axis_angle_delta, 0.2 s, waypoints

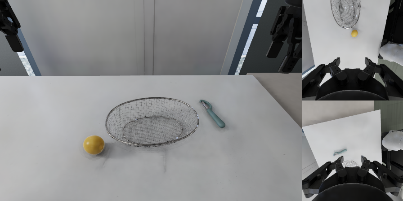R 354 -300 310, 2 -1 -100, -99 15 -2, 62. L 336 282 316, 2 0 -100, -100 -7 -2, 85. Camera -2 -16 481, 77 -1 -63, 0 -100 1

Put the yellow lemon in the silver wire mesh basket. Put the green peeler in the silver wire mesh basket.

right position: 4.1 1.2 -4.1; rotation: 0.02 0.02 -1.00 12.3; gripper: 5.8
left position: 0.0 -3.5 -4.3; rotation: 0.04 0.18 0.98 6.2
